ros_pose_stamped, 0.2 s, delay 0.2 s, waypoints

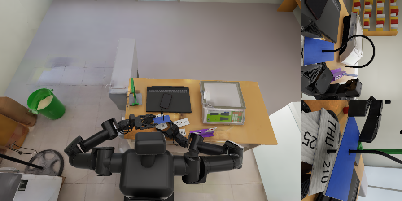R 362 -72 17, 68 67 -31, 70 -71 1, 88. L 339 -37 116, 26 -95 -16, -97 -26 0, 55. Camera -115 -23 1255, 48 2 -88, 4 -100 0
right_pose: {position: {x: 0.3618, y: -0.0722, z: 0.0169}, orientation: {x: -0.748, y: -0.310, z: -0.544, w: 0.221}}
right_gripper: {position: 0.0878}
left_pose: {position: {x: 0.3388, y: -0.0370, z: 0.1160}, orientation: {x: 0.604, y: -0.465, z: 0.514, w: 0.393}}
left_gripper: {position: 0.0549}

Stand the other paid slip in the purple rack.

right_pose: {position: {x: 0.3614, y: -0.0707, z: 0.0166}, orientation: {x: -0.749, y: -0.312, z: -0.540, w: 0.225}}
right_gripper: {position: 0.0691}
left_pose: {position: {x: 0.3413, y: -0.0360, z: 0.1565}, orientation: {x: 0.668, y: -0.362, z: 0.449, w: 0.471}}
left_gripper: {position: 0.0444}
